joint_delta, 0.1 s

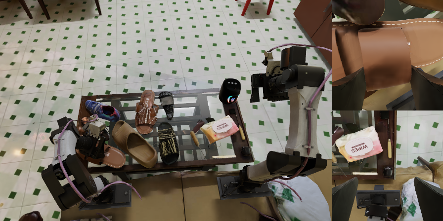R joints -11 85 110 -88 -4 -9, 270 -355 308, 46 -1 -89, -1 -100 1, 83. L joints 27 77 44 -57 25 55, 180 352 56, 20 -37 -91, -49 -84 24, 60. Camera -134 48 964, 50 -3 -87, -7 -100 -1

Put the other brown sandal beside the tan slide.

R500500500500500500499 L499515498501500494459
